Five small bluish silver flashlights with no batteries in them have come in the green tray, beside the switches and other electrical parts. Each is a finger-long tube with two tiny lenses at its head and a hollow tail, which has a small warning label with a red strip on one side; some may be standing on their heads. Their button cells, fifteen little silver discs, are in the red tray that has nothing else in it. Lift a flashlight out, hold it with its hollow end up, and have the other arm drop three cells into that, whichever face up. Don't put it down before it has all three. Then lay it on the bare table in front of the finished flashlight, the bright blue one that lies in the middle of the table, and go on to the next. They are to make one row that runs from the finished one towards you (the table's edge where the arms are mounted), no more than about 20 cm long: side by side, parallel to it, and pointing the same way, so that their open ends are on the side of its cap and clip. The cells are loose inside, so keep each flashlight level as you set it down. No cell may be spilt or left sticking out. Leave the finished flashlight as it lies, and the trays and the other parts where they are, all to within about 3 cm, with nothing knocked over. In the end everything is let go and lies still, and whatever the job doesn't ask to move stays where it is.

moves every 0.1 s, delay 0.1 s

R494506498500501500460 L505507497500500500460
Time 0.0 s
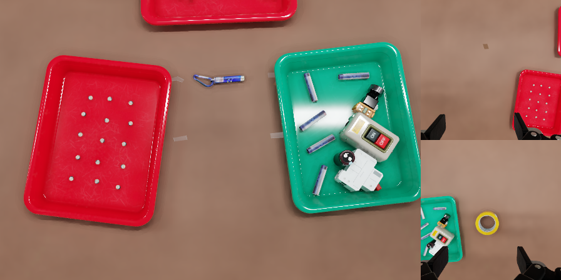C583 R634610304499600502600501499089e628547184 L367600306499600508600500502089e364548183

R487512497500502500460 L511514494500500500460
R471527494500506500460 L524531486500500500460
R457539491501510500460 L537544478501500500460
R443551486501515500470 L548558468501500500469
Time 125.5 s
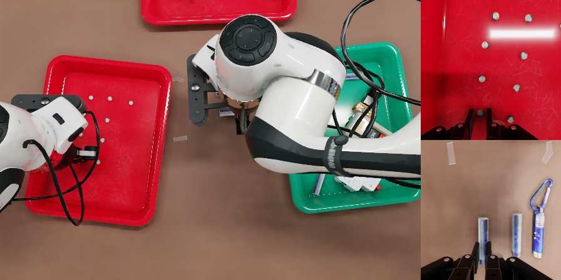C583 R510713288502600496496504600012e603593238 L425715264500600501600500500021e380559207

R497504511505498501490
R497503511505498501490
R497502511504498502490
R497501511504498502490
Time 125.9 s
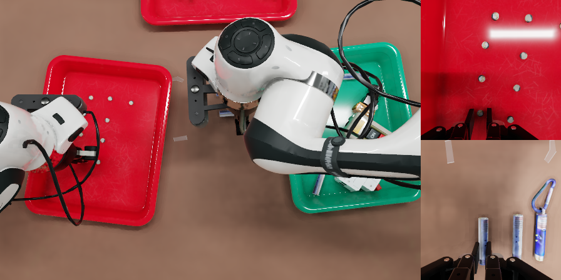C583 R510714288502600496496504600012e602594239 L425715264500600501600500500021e380559207

R497500511504498502490
R497500511504498502490
R497499511504498501490
R498500508503499501490
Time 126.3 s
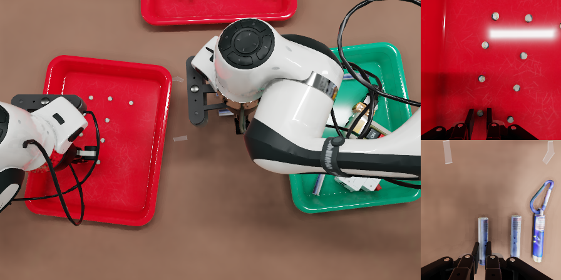C583 R510714289502600498495503600012e602594239 L425715264500600501600500500021e380559207

R499500505
R499500502
hold
hold
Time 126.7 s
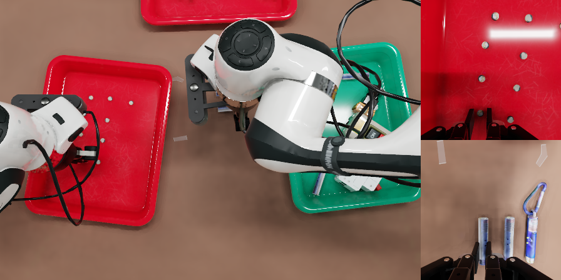C583 R509715291501600500493500600012e602594239 L425715264500600501600500500021e380559207

hold
hold
hold
hold
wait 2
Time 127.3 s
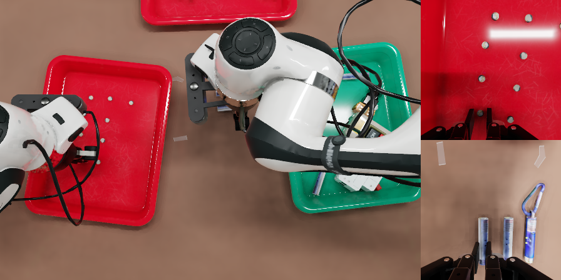C583 R509714291501600500494500600012e602595239 L425715264500600501600500500021e380559207

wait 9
R501501499
R501502499 L500501499
R501503500 L500502500
R501504500 L500502500
R501504501
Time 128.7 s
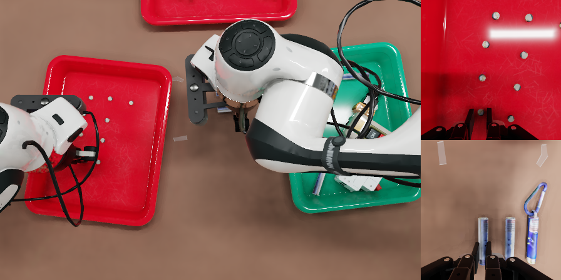C583 R509715290501600500494501600012e603595239 L424714264500600501600500500021e380559206

R501504501
R500504501
R500503502
R500503502
R500503502
R500503502
R500503502 L501502500
R500503502 L501502500
R500503502
R500503502
R500503502
R500502502
R500502502
R500502502
R500502501
R500502501
R500502501
R500502501
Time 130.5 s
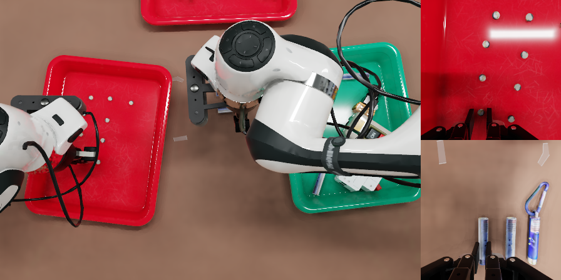C583 R509715290501600499494501600012e603595239 L424715264500600501600500500021e380559206

R500502501
R500501500
R500499500
R500499500500500500514
R500499500500500500512
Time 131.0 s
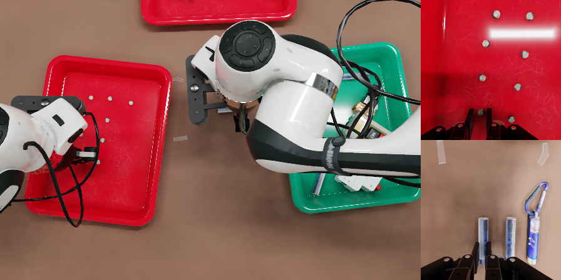C583 R509715290501600499494501600012e603595239 L424715264500600501600500500021e380559207

R500499500500500500512
R499498499
R497496499
R496495499
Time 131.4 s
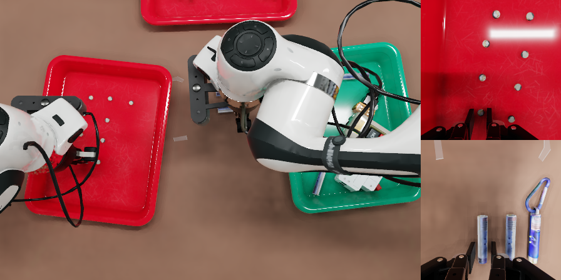C583 R510716291502600499495501600024e603595240 L424715264500600501600500500021e380559207

R496495499
R497495498
R498496499
R499497499
R501497500
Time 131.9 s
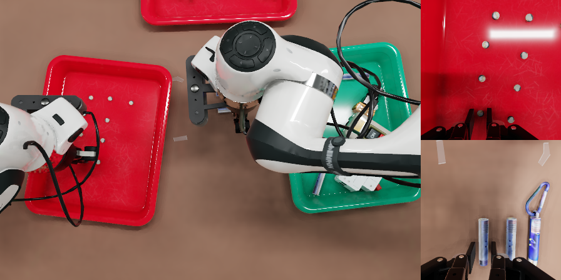C583 R509716290501600499494501600024e603595240 L425715264500600501600500500021e380559207

R501498500
R502498500
R502498500
R502498500
R502498500
R502498500
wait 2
R502500499
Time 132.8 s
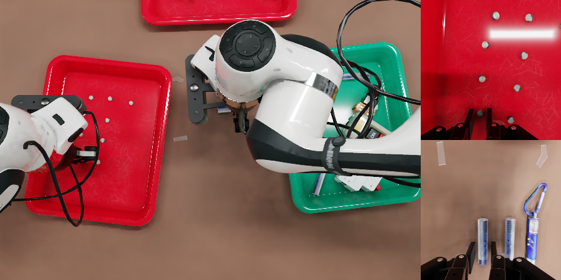C583 R509715291501600500494500600024e603595239 L425715264500600501600500500021e380559207

R502501499
R502501499
R502501499
R502501499
R502501498
R501501498
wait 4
R500490500
R500482500
R501470500500505500500
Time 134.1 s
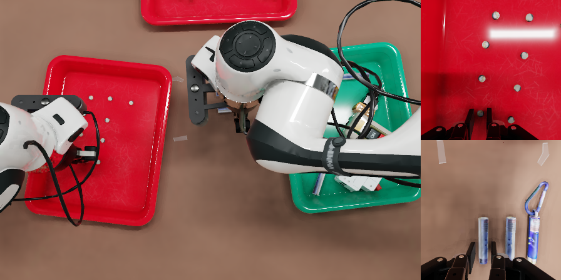C583 R509715291501600500494500600024e603594239 L425715264500600501600500500021e380559207

R500462498500510501500
R506456498499523501500
R512453498499534501500
R523459500499543501500
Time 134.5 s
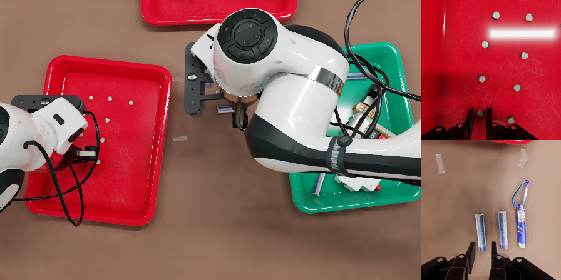C583 R509705292502600501508499600024e603589236 L425715264500600501600500500021e380559207

R531465503499548501500
R537477505499550501500
R540486506499551501500
R539494506499551502500
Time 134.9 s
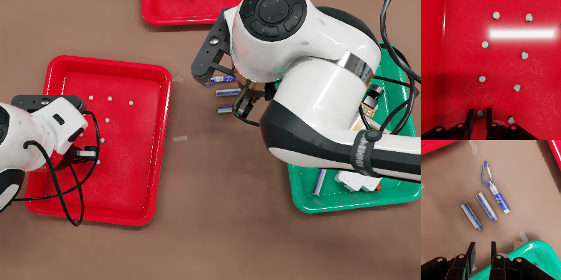C583 R517694293502600500554498584024e607580232 L425715264500600501600500500021e380559207

R536498506500551503500
R533499507500551503500
R532499507501551503500
R530498508501550503500
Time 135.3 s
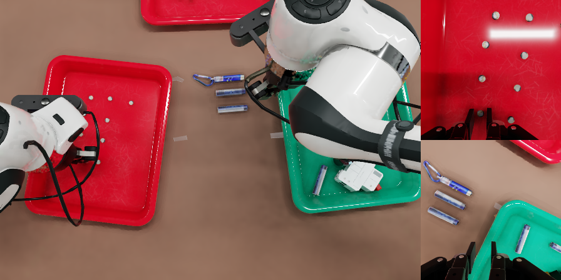C583 R529694296503600499589498545024e610574228 L425715264500600501600500500021e380559207

R529497508501550503500
R529497508501550503500e503483484
R529497508501551503500e503484484
R529498508502551503500
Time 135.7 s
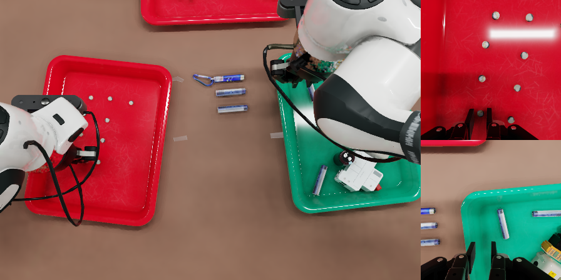C583 R540694298502600498600498493024e612570225 L425715264500600501600500500021e380559207

R528498508502551502500
R527498507502550502500
R527498508502550502500
R528499509502550502500
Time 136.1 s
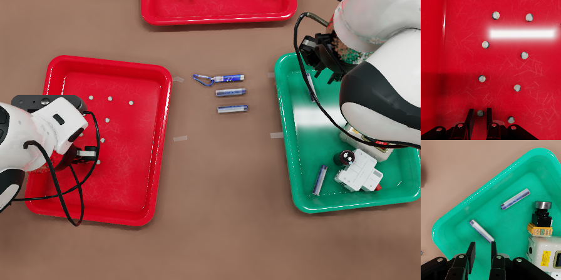C583 R551694301501600498582498442024e614566221 L425715264500600501600500500021e380559207

R530500509502550502500
R532505510502550501500
R533510510502550501500
R527518509502543502500
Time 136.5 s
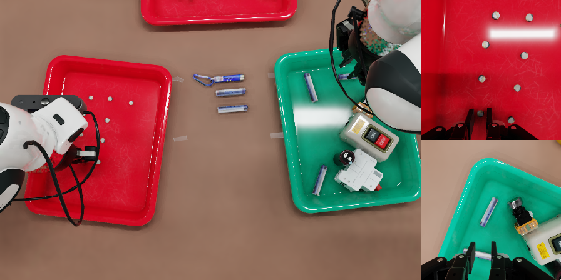C583 R563694304501600498541498409024e615564219 L425715264500600501600500500021e380559207

R520524507502537502500
R510530505501523502500
R502535504501512502500
R494535504501505503500
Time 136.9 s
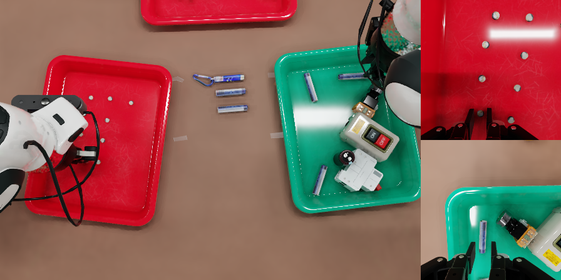C583 R572699306502600499506499400024e616564219 L425715264500600501600500500021e380559207

R490533505501502503500
R489528506
R489523506
R490517507
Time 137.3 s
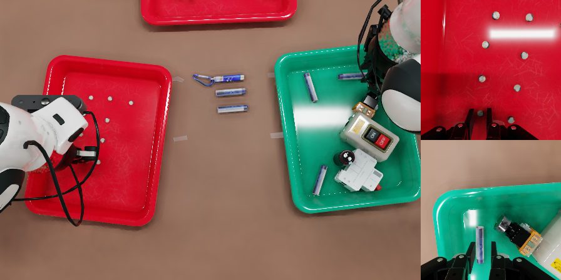C583 R573706305500600499502499400024e616567222 L425715264500600501600500500021e380559207

R490514508
R490512508
R490511508
R490511508
R490511508
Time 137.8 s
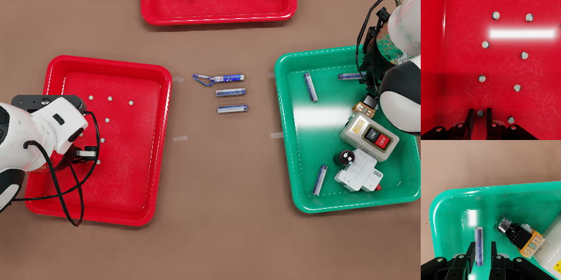C583 R572707305500600499502499400024e615567223 L425715264500600501600500500021e380559207

R492510507
R494508507
R497504506
R499501505
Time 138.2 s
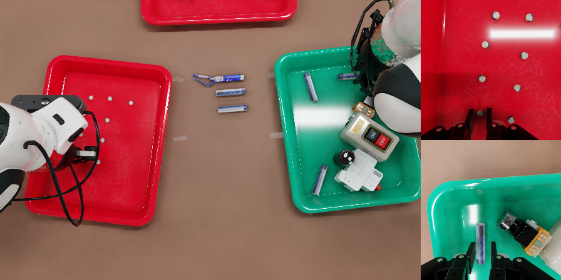C583 R570710306499600500502500400024e615569224 L425715264500600501600500500021e380559207

R501498503
R502497500
R502498498
R502498498
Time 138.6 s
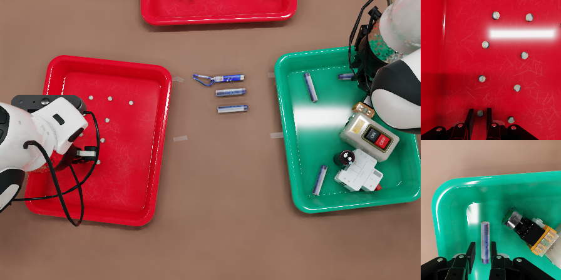C583 R570710307498600500502500400024e614570225 L425715264500600501600500500021e380559207

R502498497
R502498497
R502498497
R502498497
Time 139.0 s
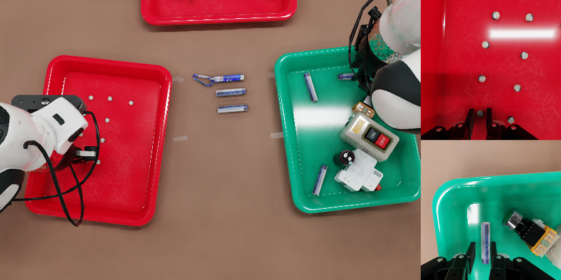C583 R570710307499600500502500400024e614570225 L425715264500600501600500500021e380559207

R502498497
R502498497
R502498497
R502498497
R501498497
R501498497
R501498498
R501498498
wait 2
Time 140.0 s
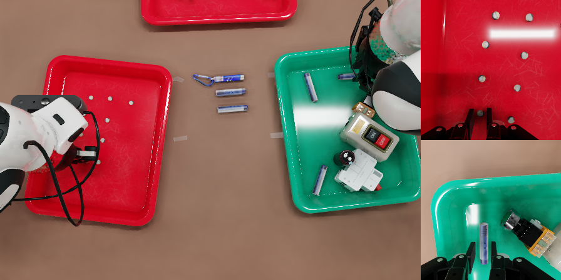C583 R570710307499600500502500400024e614570225 L425715264500600501600500500021e380559207

hold
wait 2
R499505501
R500510501
R499513501
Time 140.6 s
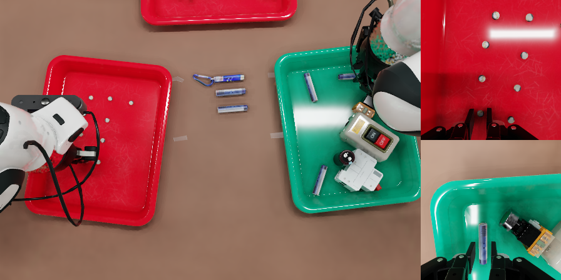C583 R570710306499600500502500400024e614569225 L425715264500600501600500500021e380559207

R499516502
R498516504
R498516506
R497515507
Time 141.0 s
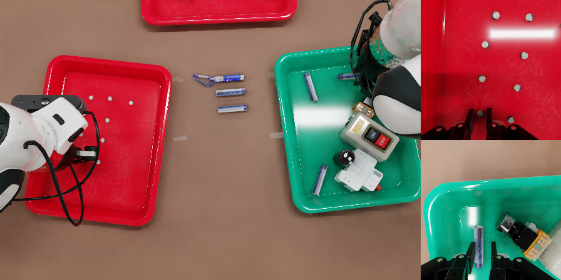C583 R571711305500600499502499400024e614570225 L425715264500600501600500500021e380559207

R496514508
R495513508
R495512509
R495511509
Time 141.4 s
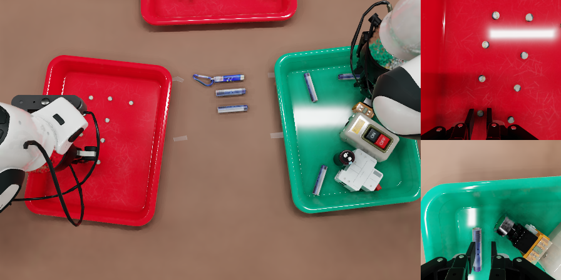C583 R571712305500600499502499400024e614570225 L425715264500600501600500500021e380559207

R495510509
R495510509
R496510508
R496508506
